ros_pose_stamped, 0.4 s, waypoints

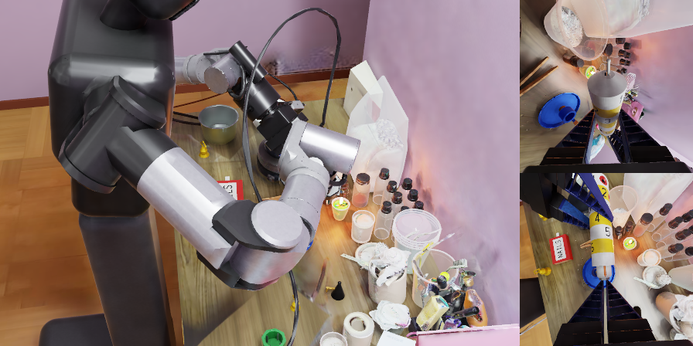R 342 -45 163, 6 52 -85, 95 -29 -11, 6. L 377 61 167, 62 -51 -60, 58 -23 78, 40. Camera 104 -983 1110, 11 73 -67, 99 -14 0
right_pose: {position: {x: 0.3421, y: -0.0452, z: 0.1626}, orientation: {x: -0.784, y: -0.559, z: -0.181, w: 0.200}}
right_gripper: {position: 0.0062}
left_pose: {position: {x: 0.3766, y: 0.0613, z: 0.1672}, orientation: {x: 0.769, y: 0.459, z: 0.150, w: 0.419}}
left_gripper: {position: 0.0398}

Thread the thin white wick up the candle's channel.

right_pose: {position: {x: 0.3382, y: -0.0672, z: 0.1671}, orientation: {x: -0.784, y: -0.562, z: -0.185, w: 0.189}}
right_gripper: {position: 0.0051}
left_pose: {position: {x: 0.3706, y: 0.0540, z: 0.1784}, orientation: {x: 0.812, y: 0.356, z: 0.222, w: 0.406}}
left_gripper: {position: 0.0000}
